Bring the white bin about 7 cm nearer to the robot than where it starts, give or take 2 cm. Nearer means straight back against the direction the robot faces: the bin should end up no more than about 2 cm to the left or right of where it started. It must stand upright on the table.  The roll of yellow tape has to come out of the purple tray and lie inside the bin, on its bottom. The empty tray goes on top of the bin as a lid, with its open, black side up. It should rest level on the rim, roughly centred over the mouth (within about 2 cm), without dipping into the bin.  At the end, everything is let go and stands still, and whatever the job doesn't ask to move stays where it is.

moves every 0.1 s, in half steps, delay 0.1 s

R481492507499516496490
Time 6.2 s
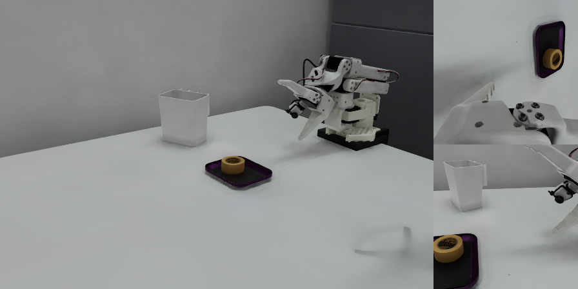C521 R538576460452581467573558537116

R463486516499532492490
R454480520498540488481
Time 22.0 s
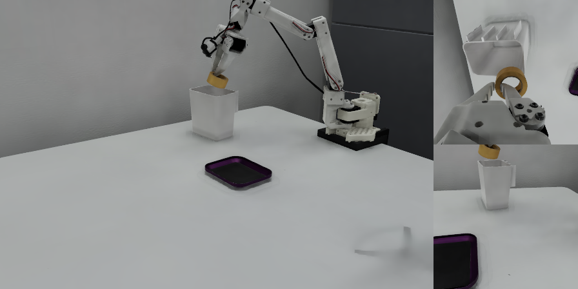C521 R500553486463593504444474579008

R489546538510486486493
R489558528504492483493
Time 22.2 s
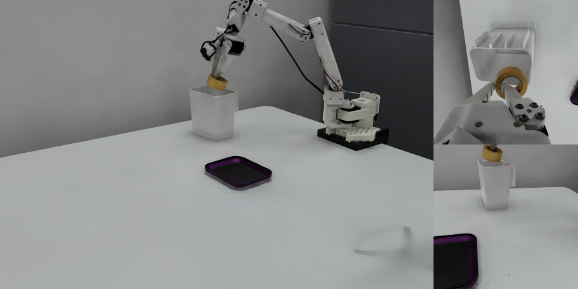C521 R500556489467594506438474574008

R491554510499498485493
R491552504498498488493
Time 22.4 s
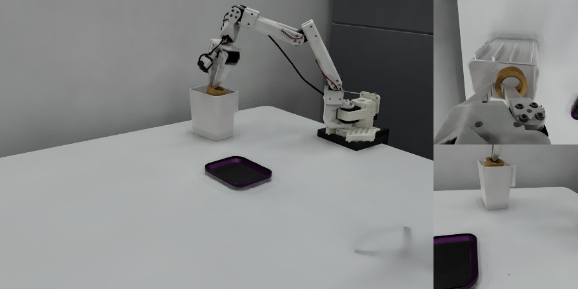C521 R500562491474596506435478573008

R489552504499500492493
R491548504499500492493
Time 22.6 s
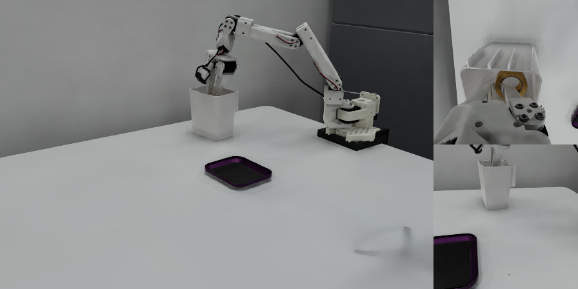C521 R499567491478597505434481573008

R493548505499500492493
R491538504
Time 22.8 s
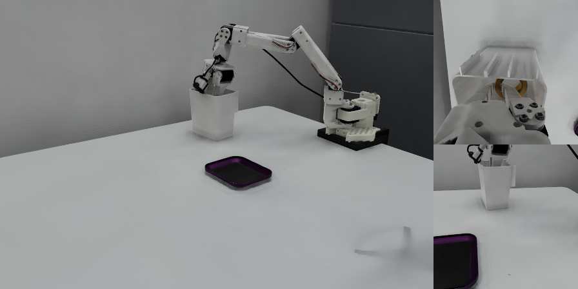C521 R498572491482598504433484573008

R493530503499500498493
R493522505499500498514
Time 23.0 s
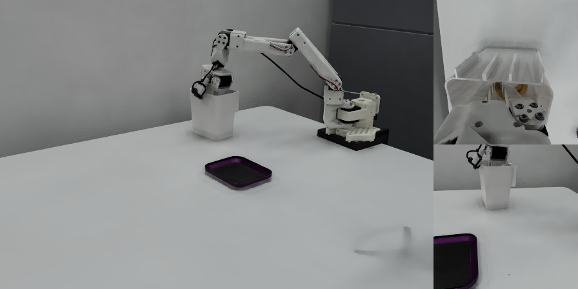C521 R497574491481598504433484572008

R499518503499502498510
R501514502499502498507
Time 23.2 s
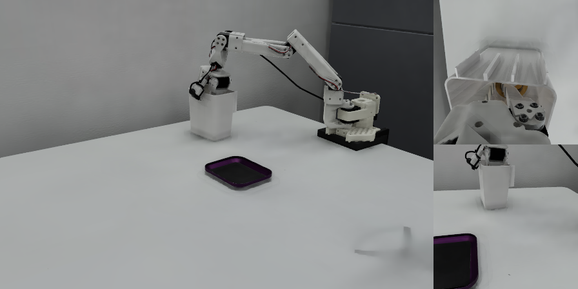C521 R496576492481598504433484572013

R499506503
hold
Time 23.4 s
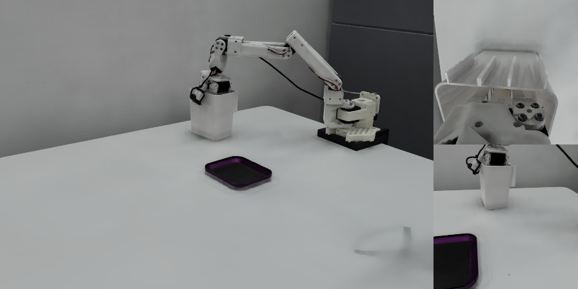C521 R497577491483598504432485572017

hold
R501476502500502504500
